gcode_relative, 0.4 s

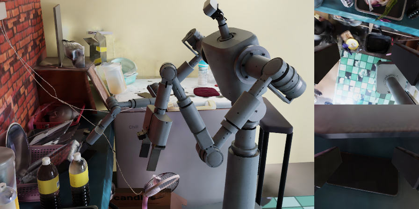R 770 -348 54, 60 -25 -76, -38 -92 -1, 88. L 602 413 358, 24 1 -97, 0 -100 -1, 88. Base. Head -29 49. Camera 867 1394 930, -27 -90 -34, -96 29 0

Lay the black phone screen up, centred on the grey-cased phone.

T1 G91 G1 X6.5 Y4.5 Z-1.1 A-0.9 B-1.2 C0.8 S87.2
T2 G91 G1 X0.0 Y0.0 Z0.0 A0.0 B0.0 C0.0 S87.7
